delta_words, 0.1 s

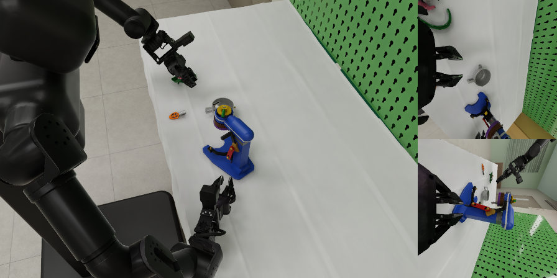R 59 975 578, 32 17 93, 94 -14 -30, 21. L -63 938 1025, 64 73 -24, -9 -25 -96, 37. Camera 1050, 0 79 61, 100 0 0

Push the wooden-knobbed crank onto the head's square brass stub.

R right 0 open 1 L left 1 up 2 away 28 tipaway 2 ccw 3 tipleft 4 close 1
